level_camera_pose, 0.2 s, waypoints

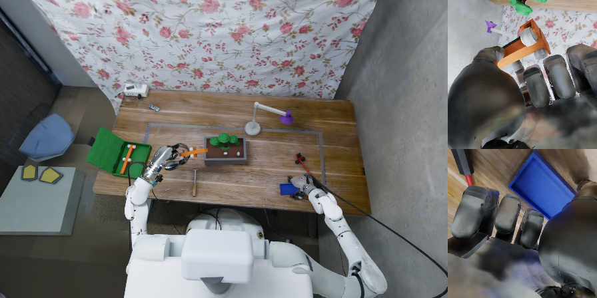R 348 1379 459, -27 96 -1, 0 -1 -100, 72, tips 23 -118 250, 22 -205 249, 29 -143 144, 51 -139 138, 63 -149 117. L -176 1099 540, 86 44 24, -15 -25 96, 14, tips -39 157 226, -39 181 226, -14 157 133, 6 159 130, 24 168 117. Camera 1392, -1 89 46, 100 1 0
R587845365473596499500499400072t500500500i500500500m500500500r500500500l500500500 L456775385586544524485475596014t500500500i500500500m500500500r500500500l500500500

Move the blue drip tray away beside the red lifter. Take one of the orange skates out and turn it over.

R587845365473596499500499400075 L457774385587544523487474596000
